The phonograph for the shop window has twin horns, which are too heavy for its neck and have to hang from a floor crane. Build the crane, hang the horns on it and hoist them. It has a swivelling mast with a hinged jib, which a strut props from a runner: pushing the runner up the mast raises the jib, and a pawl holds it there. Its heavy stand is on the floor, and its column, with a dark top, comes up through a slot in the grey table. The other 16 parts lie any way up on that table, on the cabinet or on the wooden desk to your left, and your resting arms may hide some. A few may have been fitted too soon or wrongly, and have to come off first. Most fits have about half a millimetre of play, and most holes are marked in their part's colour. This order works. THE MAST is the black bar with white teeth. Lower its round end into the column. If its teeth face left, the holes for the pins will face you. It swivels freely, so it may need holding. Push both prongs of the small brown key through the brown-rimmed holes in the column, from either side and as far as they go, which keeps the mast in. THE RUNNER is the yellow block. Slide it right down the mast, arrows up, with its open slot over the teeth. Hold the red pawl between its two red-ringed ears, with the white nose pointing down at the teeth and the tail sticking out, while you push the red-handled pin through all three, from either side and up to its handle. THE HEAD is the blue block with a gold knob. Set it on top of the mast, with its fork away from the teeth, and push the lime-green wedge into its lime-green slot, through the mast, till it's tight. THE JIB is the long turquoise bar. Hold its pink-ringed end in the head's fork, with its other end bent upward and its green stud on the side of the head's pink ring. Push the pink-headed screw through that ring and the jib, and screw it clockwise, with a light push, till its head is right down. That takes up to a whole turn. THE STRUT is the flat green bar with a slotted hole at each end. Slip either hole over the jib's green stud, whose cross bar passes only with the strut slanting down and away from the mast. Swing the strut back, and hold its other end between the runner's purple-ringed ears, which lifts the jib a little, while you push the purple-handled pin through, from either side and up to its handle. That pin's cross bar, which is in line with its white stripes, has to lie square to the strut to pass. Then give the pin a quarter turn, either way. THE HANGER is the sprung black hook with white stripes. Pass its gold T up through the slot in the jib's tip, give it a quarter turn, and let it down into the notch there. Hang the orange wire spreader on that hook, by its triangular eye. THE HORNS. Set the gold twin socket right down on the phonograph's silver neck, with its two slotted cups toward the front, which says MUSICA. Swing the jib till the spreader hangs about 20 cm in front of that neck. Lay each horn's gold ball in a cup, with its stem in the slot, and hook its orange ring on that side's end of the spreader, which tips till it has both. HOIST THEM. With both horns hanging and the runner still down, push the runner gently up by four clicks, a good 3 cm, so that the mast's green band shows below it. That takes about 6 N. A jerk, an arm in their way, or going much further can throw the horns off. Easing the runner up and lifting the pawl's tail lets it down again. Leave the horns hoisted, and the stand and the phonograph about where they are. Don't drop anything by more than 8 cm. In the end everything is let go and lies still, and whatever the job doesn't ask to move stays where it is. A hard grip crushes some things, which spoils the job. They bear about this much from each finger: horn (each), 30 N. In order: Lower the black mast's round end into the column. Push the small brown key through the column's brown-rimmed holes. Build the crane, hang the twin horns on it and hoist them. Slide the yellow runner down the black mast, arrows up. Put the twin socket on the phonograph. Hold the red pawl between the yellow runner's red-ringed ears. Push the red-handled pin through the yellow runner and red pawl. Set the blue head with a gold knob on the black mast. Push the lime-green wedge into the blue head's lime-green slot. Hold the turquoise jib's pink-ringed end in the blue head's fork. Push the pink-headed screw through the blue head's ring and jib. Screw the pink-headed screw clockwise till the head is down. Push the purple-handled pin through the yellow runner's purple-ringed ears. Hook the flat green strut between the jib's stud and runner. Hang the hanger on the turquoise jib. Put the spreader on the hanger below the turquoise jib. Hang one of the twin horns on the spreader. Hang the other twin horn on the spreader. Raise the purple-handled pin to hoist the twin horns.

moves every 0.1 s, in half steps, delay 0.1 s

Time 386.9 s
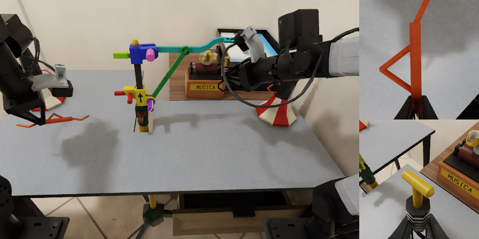C541 R529571383436548559569503572015 L415590353506599510552505415008

R494478525512486510490
R494480521510488507490
R493482517508490507490
R495484517509490505490
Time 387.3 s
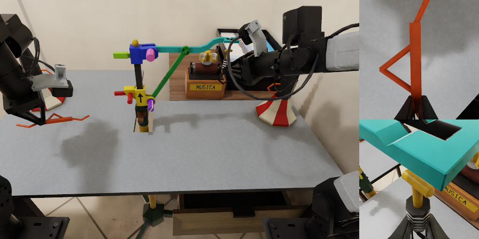C541 R530568386432544559567504574015 L415590353506599510552505415008

R495486517509492505490
R495490509506492502490
R494494498500492500490
R495494496500494500490
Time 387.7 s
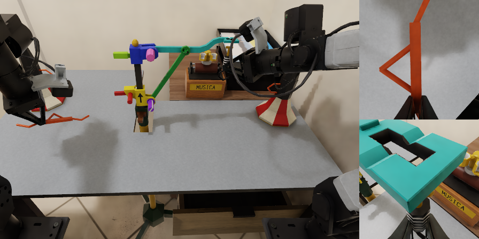C541 R530567387431542558566504575015 L415590353506599510552505415008

R494494498504494501490
R494494500504494501490
R494494500504496501490
R494494500504496499490
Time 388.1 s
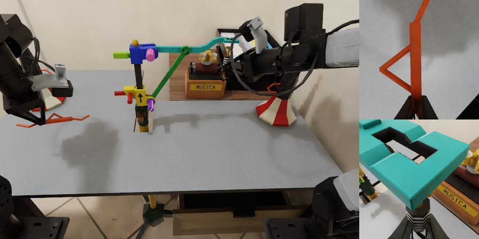C541 R530567387430543557565505576015 L415590353506599510552505415008

R496494501504496499490
R496494501504496499490
R496494501
R496496501
